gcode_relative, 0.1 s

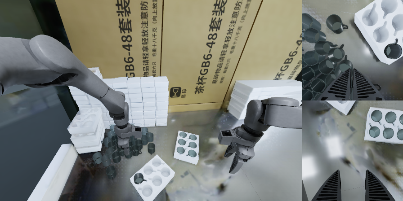R 389 -359 182, 1 0 -100, 98 -21 1, 74. L 499 176 94, 0 0 -100, -99 -12 0, 5. Base. Camera 51 24 778, 84 1 -55, 1 -100 0

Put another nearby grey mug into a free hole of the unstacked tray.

T1 G91 G1 X0.0 Y0.0 Z0.0 A0.0 B0.0 C0.0 S74.3
T2 G91 G1 X-0.9 Y0.0 Z3.2 A0.0 B0.0 C0.0 S0.0
